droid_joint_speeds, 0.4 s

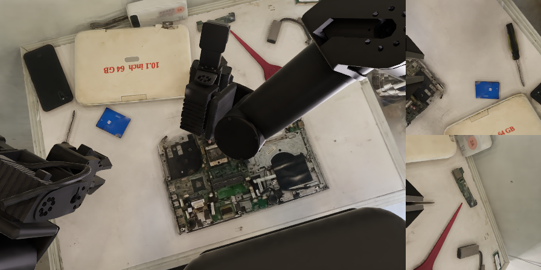R joints 85 -174 -42 -105 -148 -58 -73, 506 -74 69, 66 -36 -66, -47 -88 0, 4. L joints -52 80 -59 -155 170 -32 77, 301 194 188, 19 -19 -96, 73 -63 27, 22. Camera 167 47 755, 26 -7 -96, -25 -97 0

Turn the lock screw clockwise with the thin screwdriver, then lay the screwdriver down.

[0.16, -0.06, 0.03, 0.06, 0.12, -0.10, -0.07, 1.00, 0.00, 0.00, 0.00, 0.00, 0.00, 0.00, 0.00, 0.79]
